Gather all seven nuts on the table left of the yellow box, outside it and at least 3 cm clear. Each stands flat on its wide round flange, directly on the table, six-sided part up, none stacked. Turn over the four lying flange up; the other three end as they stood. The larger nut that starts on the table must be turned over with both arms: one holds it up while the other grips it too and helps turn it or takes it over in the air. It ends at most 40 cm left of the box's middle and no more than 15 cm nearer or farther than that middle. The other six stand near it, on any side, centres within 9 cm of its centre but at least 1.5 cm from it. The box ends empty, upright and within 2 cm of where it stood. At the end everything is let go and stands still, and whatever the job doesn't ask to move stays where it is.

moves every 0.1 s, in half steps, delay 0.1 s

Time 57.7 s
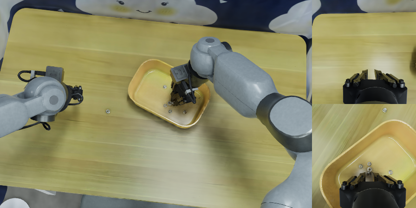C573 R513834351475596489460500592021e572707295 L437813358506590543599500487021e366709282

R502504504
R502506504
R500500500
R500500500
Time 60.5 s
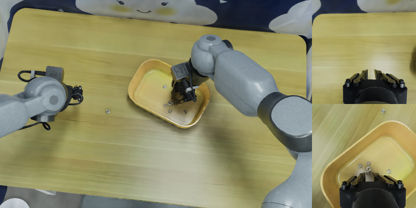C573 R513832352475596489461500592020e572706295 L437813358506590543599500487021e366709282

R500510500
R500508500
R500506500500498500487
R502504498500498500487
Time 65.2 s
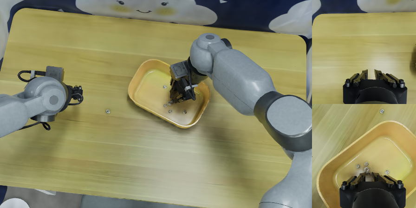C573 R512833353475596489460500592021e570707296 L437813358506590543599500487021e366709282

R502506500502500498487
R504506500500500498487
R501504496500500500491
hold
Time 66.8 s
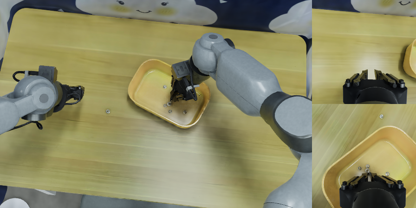C573 R511828352470595489461499592010e574705294 L443811356523589540597482485021e362708278

R491466495495510527500 L523486489492500465500
R491468493495512527500 L525486489494500465500
R491470491495510527500 L523486489494502465500
R489470491497510527500 L523486489494502465500
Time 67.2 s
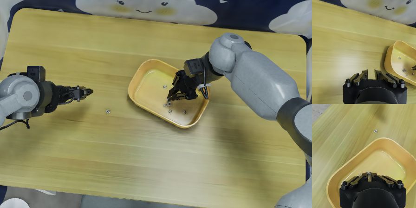C573 R508821350453587488468495595010e582706290 L450807353547581535588456485021e359707273

R489470491497510525500 L521486491494500466500
R489470491495510527500 L521488489492500467500
R489470491495510527500 L523488489492502465500
R493472491495512527500 L523488489492502465500
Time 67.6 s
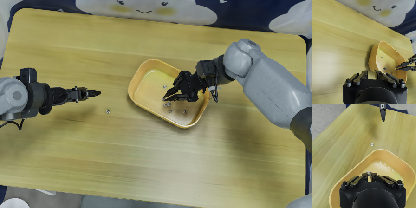C573 R505815348436576489475492596010e588709285 L457804351567568530573434486021e358709271

R491470491497510527500 L525490489492500465500
R489470491497510527500 L527488491494500465500
R487470492495510527500 L525490491494502465500
R489470491495510527500 L525488491494502465500
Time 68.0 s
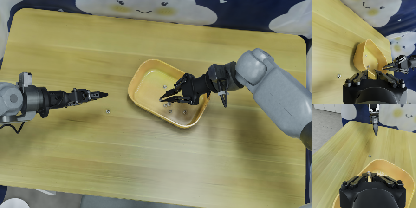C573 R502809346423563492483491598010e593712280 L463800348584549525553416488021e359713271

R491472491495510527500 L523490491492502467500
R491472491495510527500 L525490491492502467500
R489472489495510525500 L525488491492500465500
R489472489495510525500 L525490489492500465500
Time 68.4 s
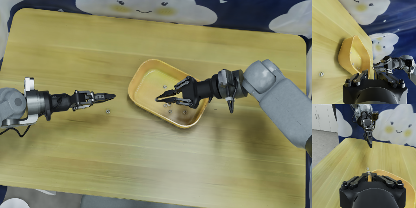C573 R499803344412547496491492599010e597717276 L470796345594526521529405491021e363719274

R489470489497510527500 L525490489494502465500
R491472489495510527500 L527490491494502465500e539540525
R489472489495508527500e508540469 L527492491492502467500e543542525
R489472489495508527500e506544469 L525494489492502467500
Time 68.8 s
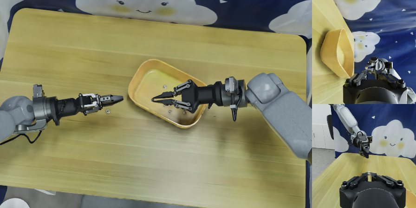C573 R496797342404529501499494600010e599722271 L476792343598501519502400496021e370728278

R489470493495510527500 L527492491494502466500
R493476493497510525500 L525494493494502470500
R493484493498506516500 L516496498496500482500
R495488493497504512500 L512500499497500492500
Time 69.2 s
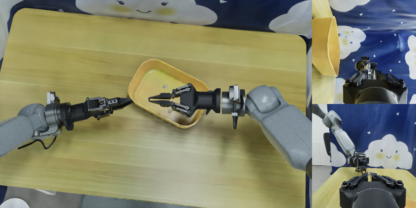C573 R493792340401513506506497600010e599729267 L482789340596480517479402500021e379737281

R496484497499504512500e501528478 L512496501
R496486497499504510500e501530476 L516494498499500494500
R496488499497504508500 L512494499
R498490498499502508500 L512498499500500496500
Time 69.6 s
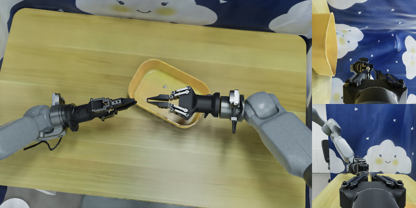C573 R492789339401505509509498600010e599733263 L485789340596476517475403501021e381739281

R500492498 L504498501
R498496500499502504500 L508498501
R498492500499502506500e498524482 L508498501
R496490500499502508500e497528478 L510498501
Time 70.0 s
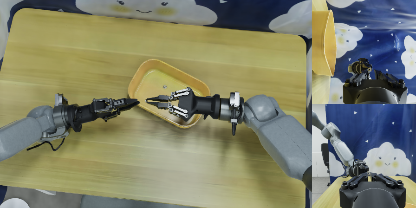C573 R491788339400502510510500600010e599735262 L487788339595475517474403501021e382739282

R498492500 L508496499e503492508
Le501492508
hold
hold
